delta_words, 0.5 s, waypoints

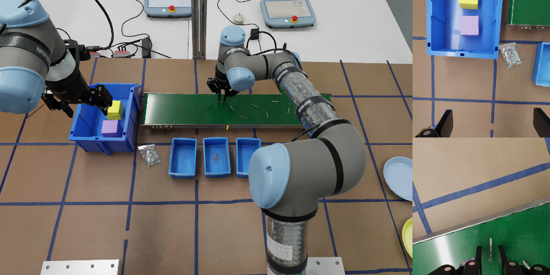R 87 891 646, 0 100 0, 96 0 -29, 20. L -298 609 381, 1 100 1, 100 -1 7, 88. Camera 915, 2 89 46, 100 -2 0

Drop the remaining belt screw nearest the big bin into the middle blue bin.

R right 1 down 4 tipaway 0 close 7
